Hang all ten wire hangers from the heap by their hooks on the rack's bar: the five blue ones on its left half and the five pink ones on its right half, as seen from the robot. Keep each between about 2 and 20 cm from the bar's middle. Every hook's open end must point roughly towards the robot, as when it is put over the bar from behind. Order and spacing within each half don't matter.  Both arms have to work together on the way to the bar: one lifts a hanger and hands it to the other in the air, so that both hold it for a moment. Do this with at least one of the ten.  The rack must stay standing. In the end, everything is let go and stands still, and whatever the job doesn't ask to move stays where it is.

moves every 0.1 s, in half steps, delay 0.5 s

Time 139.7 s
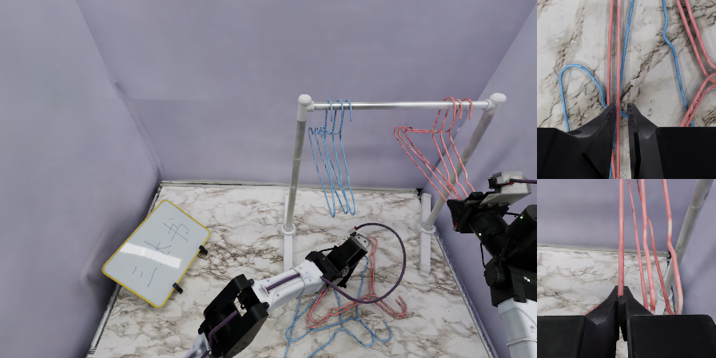C546 R611630357497510599600494503003 L560713349542575551577500436015

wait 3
R500500500500498500516 L500508502498500502500
R500500500500498500516 L500516504498502504500
R501502476500500500514 L500524504496502506500
R504506452 L496530500496502506500
R503508428 L494526500496502506500
R506500410 L492522498496502506500
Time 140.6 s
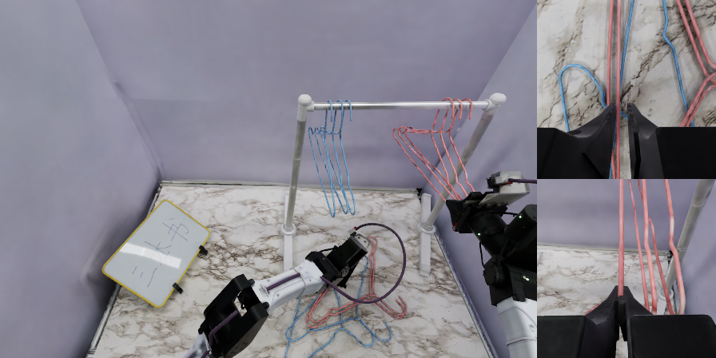C546 R611631357497511599600494503004 L560713349542575551577500436015

R503496430 L494516500
R499508438 L494514500
R498520448492498502500 L494510500
R502532448488498503500 L494506500
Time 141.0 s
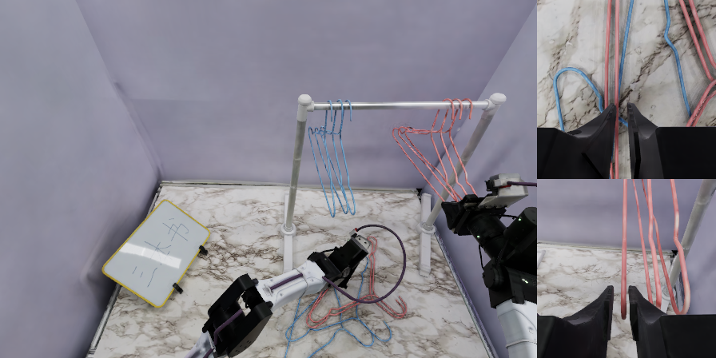C546 R610632354496510599600494504018 L561717349541577550577501436015

R500524454490500502500 L496506500
R496516460492498500540 L496506500
R496518464492498500540 L496506500
R500522466490500502534 L494508500
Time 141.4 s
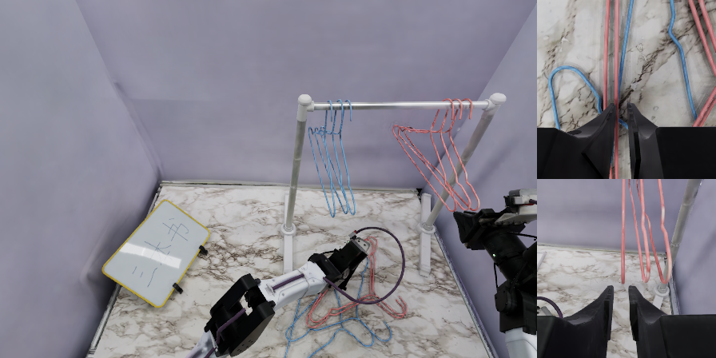C546 R611628344497506600600493504018 L560719349540578549577501436015

R502524468490502502507 L496508500498502504500
R500522468492500502500 L496508500
R501522470492500502500 L496508500
R501520470492500502500 L492508498
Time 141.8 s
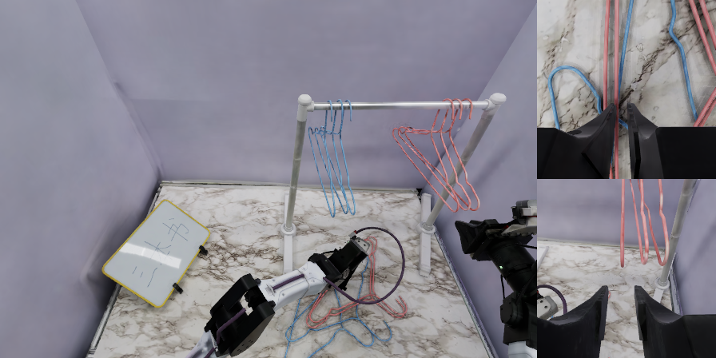C546 R611629339496506600600493504056 L560719349540578549577501436015

R499518476492500500500 L492508498
R497518482492500500500 L492508498
R499520486492502502500 L492508498
R501520488492502502500 L492508498
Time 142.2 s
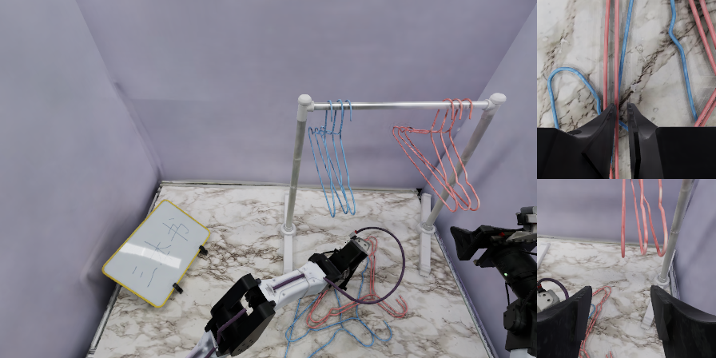C546 R611629336496507600600493504063 L561719349540577549577501436015

R501520488492502502500 L496504498
R501518488492502502500 L500496500
R502516490494502502500 L502490502
R502512494 L504490502
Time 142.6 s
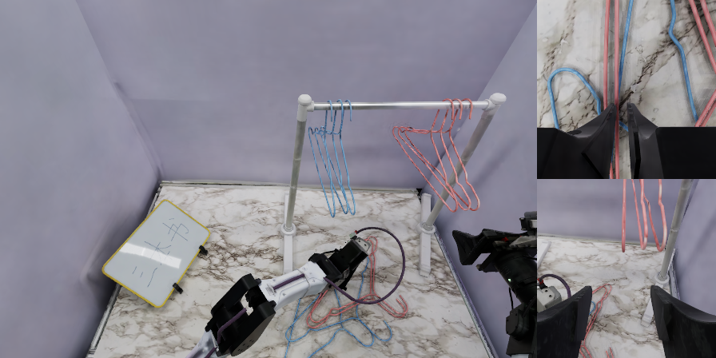C546 R611629334495507600600493505063 L560719349540578549576502435015

R500508498 L502490502
L502492502
L502492502
L502492502
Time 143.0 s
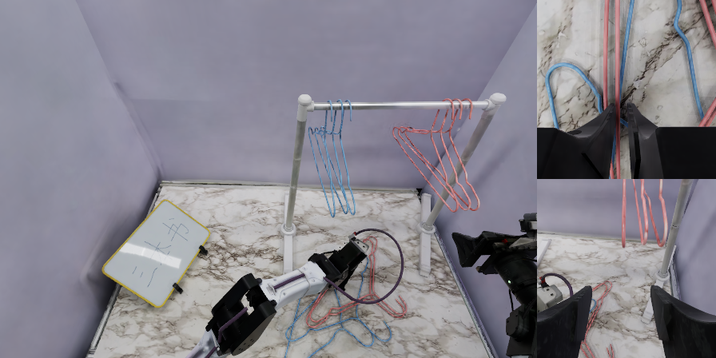C546 R611631333496509600600494505063 L559721349538579548576502435015

L502492502
L502492502
L502492502
L502492502
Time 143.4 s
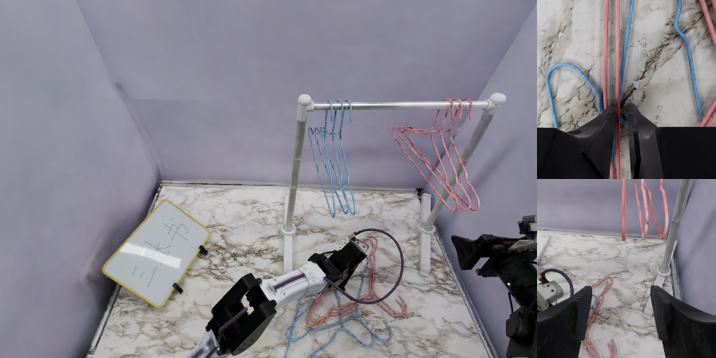C546 R611632332496510599600495504063 L559721349538579548576502435015

L502492502
L502492502
L502492502
L502492502
L502492502
L502492502
L502492502
L502492502
L502494502
L502494502
L502494504
L502494504
L502494506
L502492506
L502492506
L502496504
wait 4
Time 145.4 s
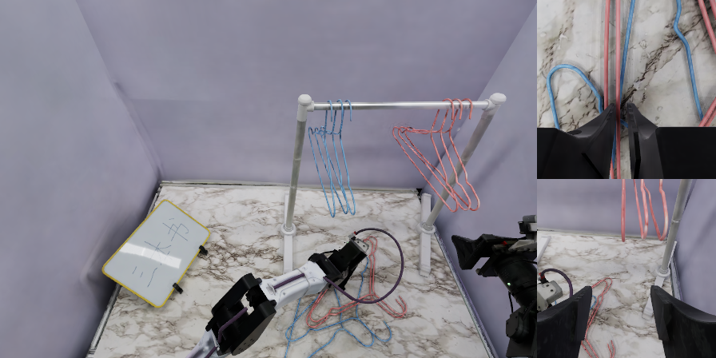C546 R611632333496510599600494504063 L560720350539579548576502435015

L498504500
L496506498
L496506498
L496508498
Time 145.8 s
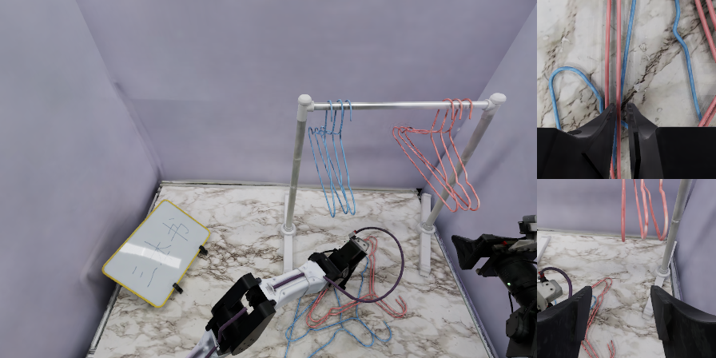C546 R611632333496510599600494504063 L560720350539578548576502435015

L496508496
R490502504502496494500 L496506496498500502485
R480502509503492488500 L498506496498500502485
R465504516507484478500 L498506496498500502493
R455502518513480469500 L498506498
R449500520518478461500 L498492498
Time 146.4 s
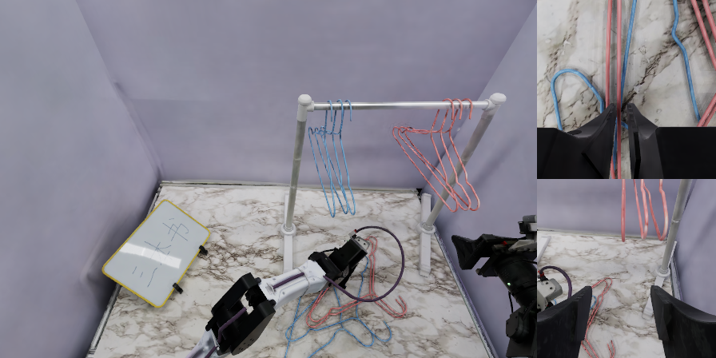C546 R611632333496510599600494504063 L560719350539578549576502435015

R447498523522476455500 L496478496
R447496523524476453500 L490452496498502500498
R449496522526476451500 L486428497500504498498
R455496520526480455500 L468410496502510496498
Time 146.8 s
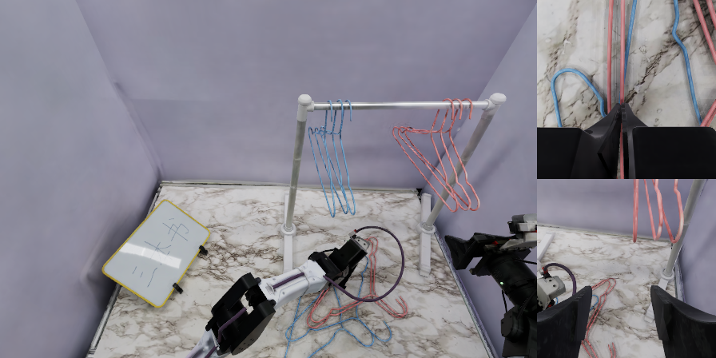C546 R606634335489509599599489512063 L560719350539578549576502435003

R459494516524482457500 L454394494504514494498
R465492514522484463500 L450390494506516490498
R469494511522486465500 L431418489506522492498
R469500511520486467500 L423454484504526494498
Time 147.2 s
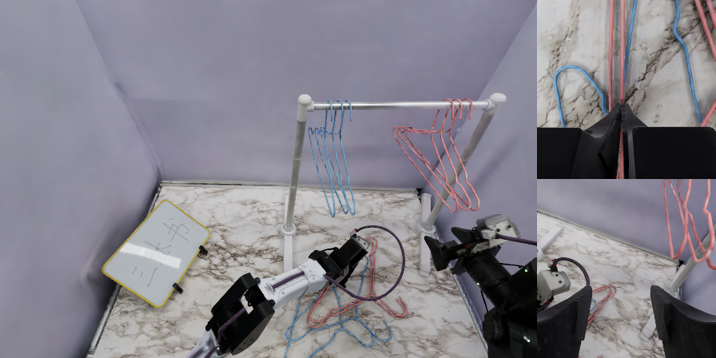C546 R596637338474505597592470526063 L559718350537580547576503435003

R466504510520484467500 L417482478502530498498
R474498507517488475500 L447490486502524496498
R474500507517488475500 L455480490506528490498
R470504507515486475500 L455474488507530488498
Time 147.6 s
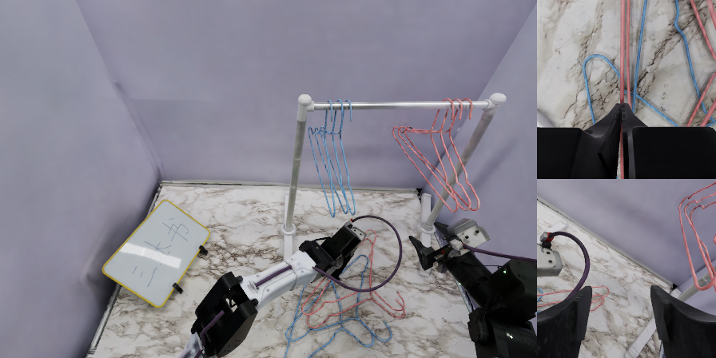C546 R589639340464502593581452532063 L551701350542577548573503432003

R462512508517484473500 L435476481507534488498
R470510507513486477500 L453472488507528488498
R468514506513486477500 L457464490509528486498
R466512506515484475500 L459464486507532488498
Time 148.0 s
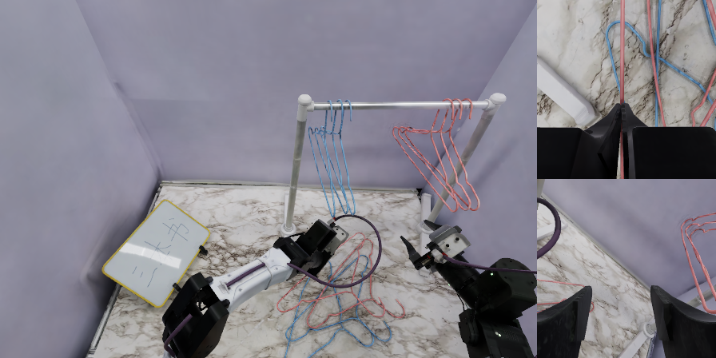C546 R585640341458500591573440533063 L537700348544579543566503425003

R458518504517482473500 L443468477506536490498
R468514504513486479500 L453476482504530492498
R468516502513486477500 L451470476504532494498
R468516500517484477500 L452470468502536496498
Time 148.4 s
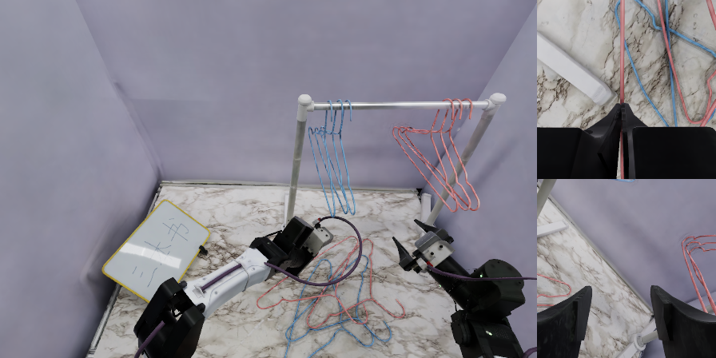C546 R581642342452499588563430534063 L526696347550577539558503419003

R458524500519482473500 L440470459498540498498
R468520500513486479500 L452480464496530498498
R464520498517484477500 L448484462496536498498
R462522494521484475500 L446490460496542498498
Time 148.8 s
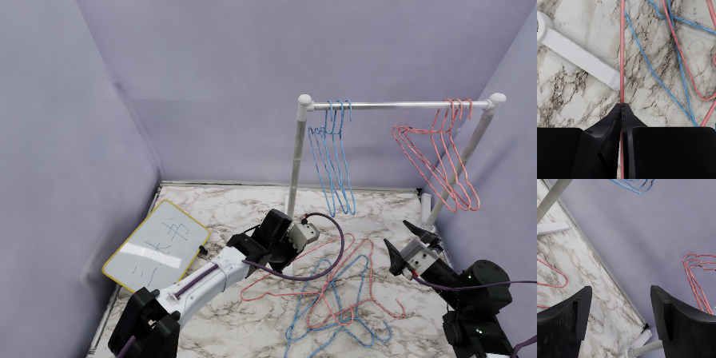C546 R576645343446500584553422534063 L517689347557573537550506413003

R458530492521482475500 L444490463496544498498
R453540484523480473500 L430486465498546498498
R453542480529480471500 L432482463500554496498
R459536482527482475500 L448482464500550494498
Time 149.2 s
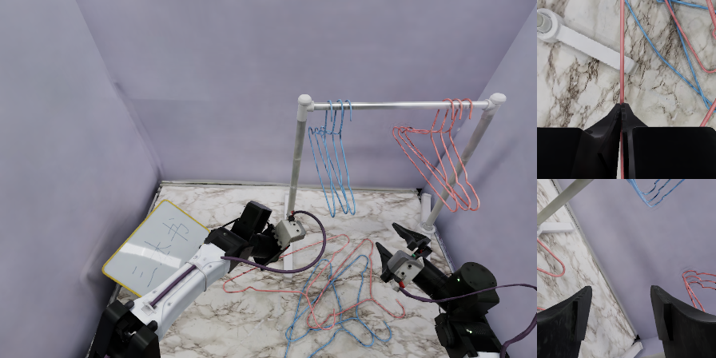C546 R572649343440500580542415532063 L508683345561572532539508408003

R457538474531480475500 L450484464498550494498
R455536470535478474500 L454494460496552494498
R461534474531482479500 L466500464494544494498
R455538470531478477500 L470510467490540492498
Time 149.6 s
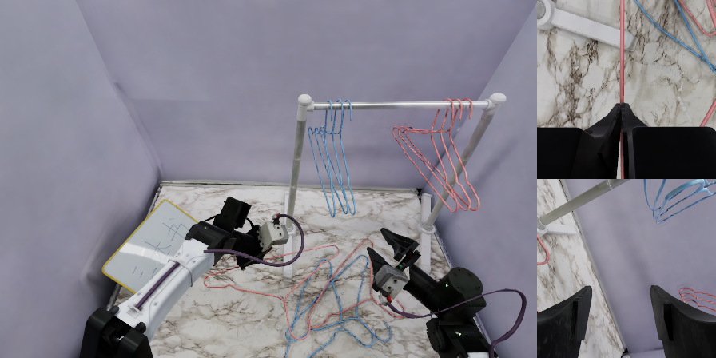C546 R565656341433502574529408528063 L495682344563575521524508403003

R453536470535478476500 L476518467488536495498
R459532474531480481500 L487516471488530493498
R453538470531476479500 L497510476488522491498
R449534470533472478500 L509508476488516491498
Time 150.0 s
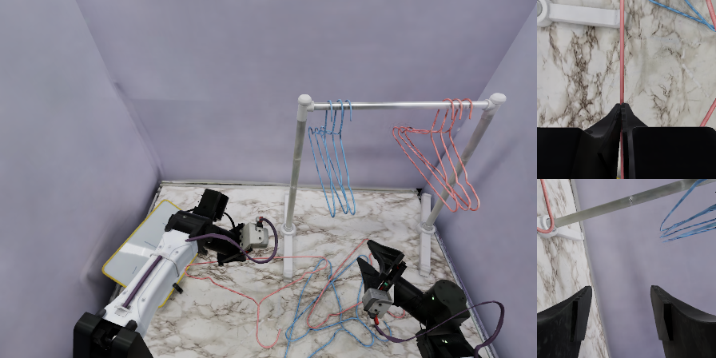C546 R559665337426502567515403519063 L484678342565575513505513401003

R455522472529476483500 L517506479487510489498
R445524473527468485500 L517508483487506489498
R439516475527462487500 L517508485487504489498
R423512482522452489500 L517508485485504489498
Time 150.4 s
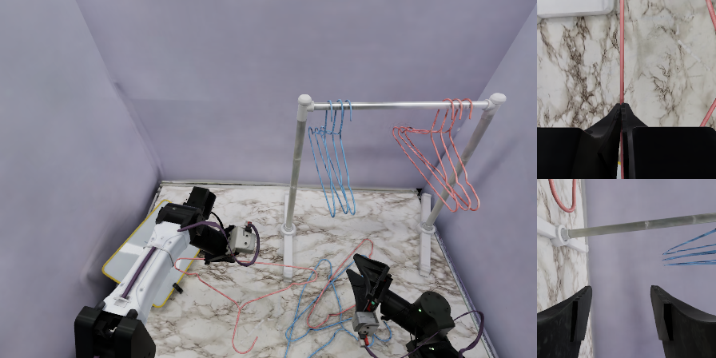C546 R553673333420503560504401510063 L478679341565576505493513401003

R421502484516450493500 L515508487488502491498
R438478491514458497500 L512508489490502494498
R446466497514464501500 L506502494494500496498
R454474496510470502500 L504500496
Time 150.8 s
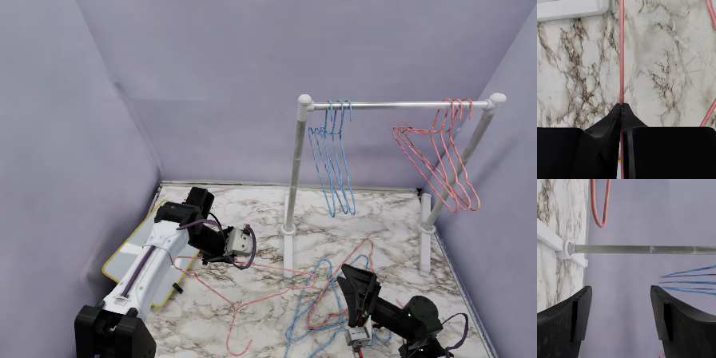C546 R546679330413505549494400499063 L479679340565576503490513401003

R454488496504472500500
R460494498502476498500
R472490499502484500500
R476492499502486500500
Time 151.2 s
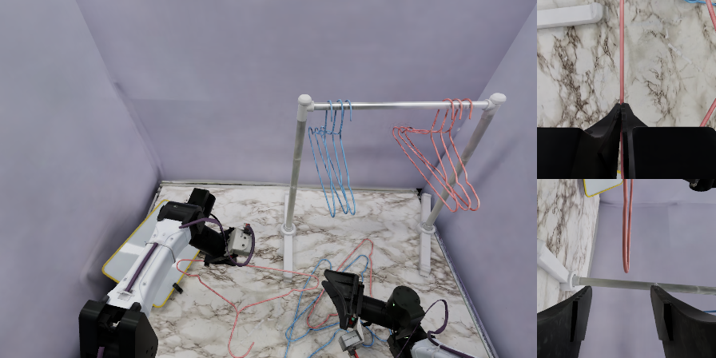C546 R537681329405506531492401494063 L480680339568573499489509401003

R476498499498488498500
R474498501498486498500
R472494505500486498500
R476500505496488498500
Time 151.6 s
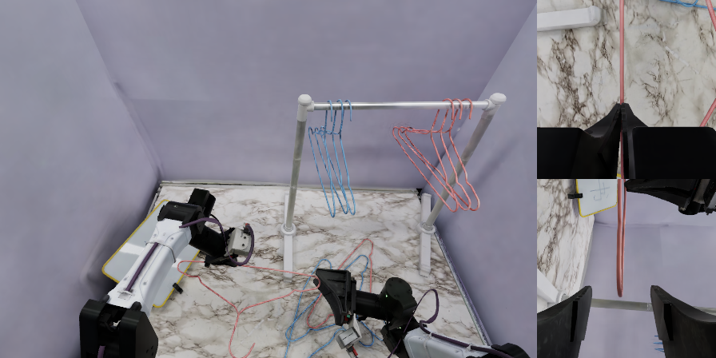C546 R531680329402505521493401491063 L481680338569573498489508401003

R480506503496490498500
R486506501494492498500
R490504500496494498500
R492498500
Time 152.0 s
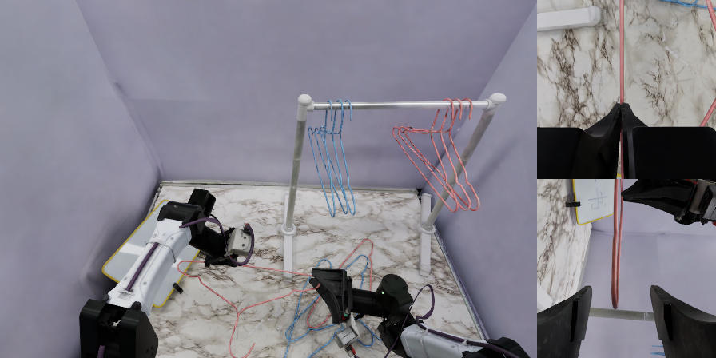C546 R528679328401505516493401489063 L481680338569573498489508401003

R492498502
R492498502
R494500502
R496504500
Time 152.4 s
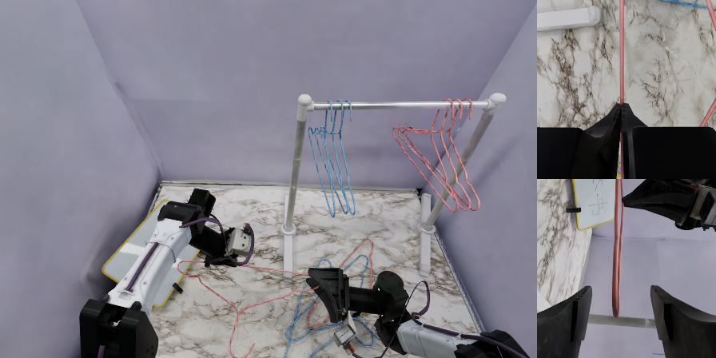C546 R527680328401506514493401490063 L481680338569573498489508401003

R498508500
R500506500
hold
hold
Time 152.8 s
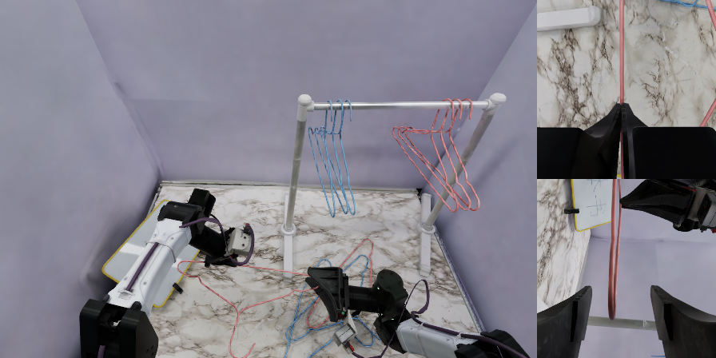C546 R526679329401505513493401489063 L481680338569573498489508401003

hold
hold
hold
R500498500500500500460
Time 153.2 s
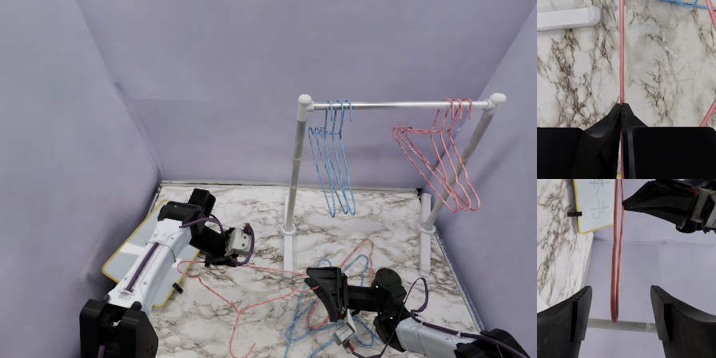C546 R526680329401507512492401491063 L481680338569573498489507401003

R500498500500500500460
R500498500500500500460
R500498500500500500475
R500498500500500500480
R500496500502500502493
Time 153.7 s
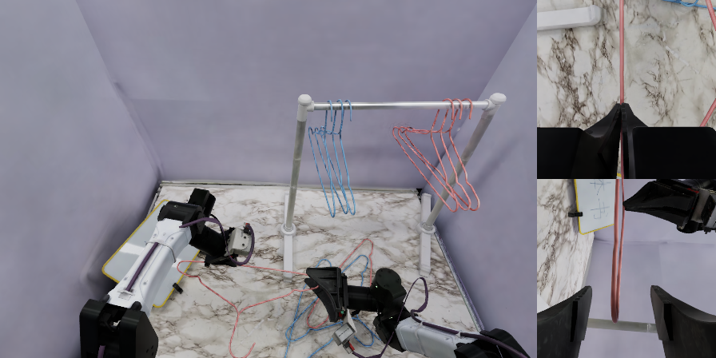C546 R526680329401507512492401491052 L481680338569573498489508401003

R500494500
R500496500
R500496500
R500496500
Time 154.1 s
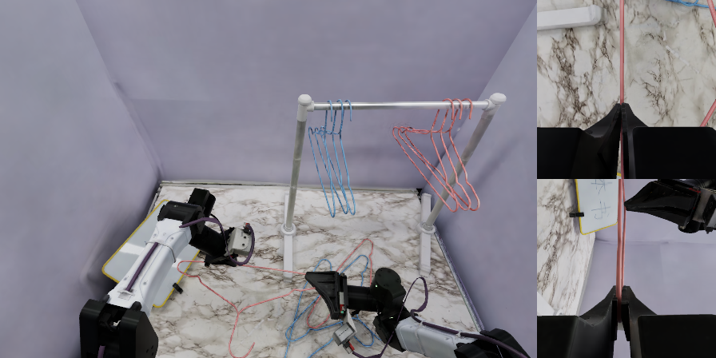C546 R526681329401507511492401492004 L481680338568573498489508401004

R500496500
L500502498500500500527
L500500498500500500527
L500502498500500500523
hold
R502506498
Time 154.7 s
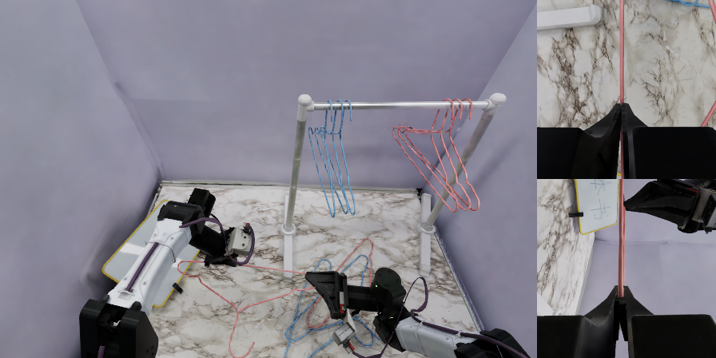C546 R526680329401507511492401492004 L481680338568573498489508401003

R502508498
R502508498
R500508498 L500484498504496500507
R500508498 L500468498510492498507
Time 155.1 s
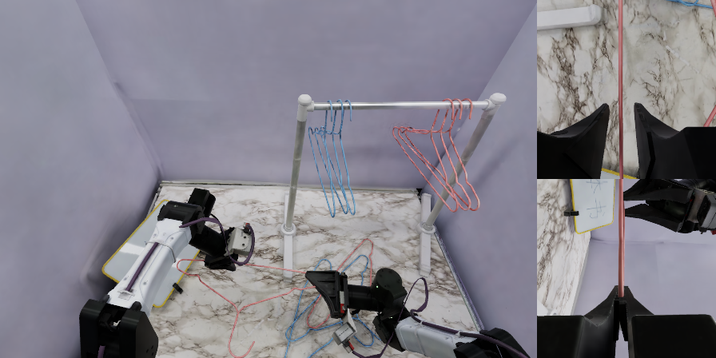C546 R526679329401505512494401489004 L481680338568573498489508401029

R520506495494502498497 L500452500514486497505
R538506494494502498497 L498438500520484497500
R561504487486506499497 L498436500522482497500
R579496486484510501497 L500442502520482497500
R585494480476514501497 L500448504520482497479
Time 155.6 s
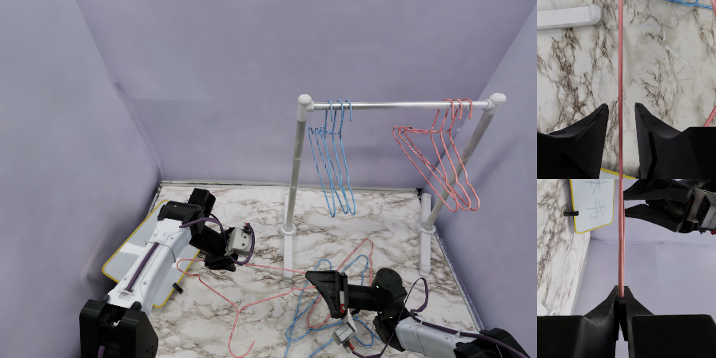C546 R526679329401505512494401490004 L481680338568573499491507401035

R585500476466516502497 L500454506518482497479
R581510474456520502497 L502462508518482497484
R579516474446522503497 L506466510518480497500
R573524475440522503497 L519482513516478497500
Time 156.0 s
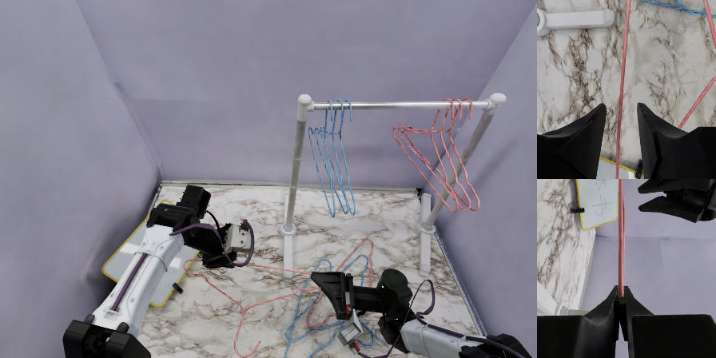C546 R533680329401506515493400495004 L480670338569571511499517401035

R569530475436524503497 L529494517516476497500
R563530477434524505497 L539510522512476497500
R561520479438524507497 L543516528512474495500
R561514479442526507497 L546520534512472495500
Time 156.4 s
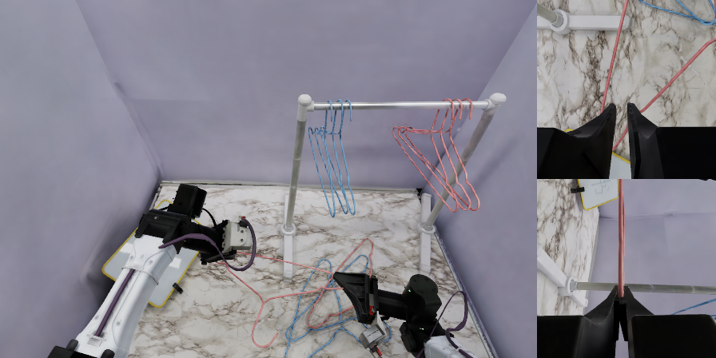C546 R547676326404507526495400506004 L481664338569569521507523403015

R563512477444526509497 L546520534512470495500
R565508475448528508497 L548516536514472495500
R567504475450530508497 L548514538514472493500
R569500475454532510497 L546516538514472493500
